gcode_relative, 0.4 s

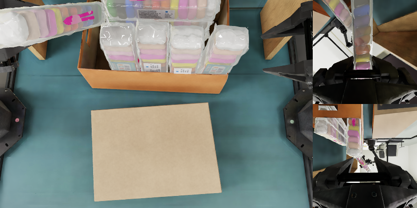R 80 -225 308, 6 84 -54, -100 6 -2, 64. L 106 189 372, 19 -98 -11, 80 9 60, 39. Camera -157 -17 795, 27 1 -96, 1 -100 -1

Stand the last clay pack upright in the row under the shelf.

T1 G91 G1 X0.0 Y0.0 Z0.0 A0.0 B0.0 C0.0 S63.9
T2 G91 G1 X14.8 Y-11.5 Z-41.5 A2.8 B10.5 C1.4 S0.0
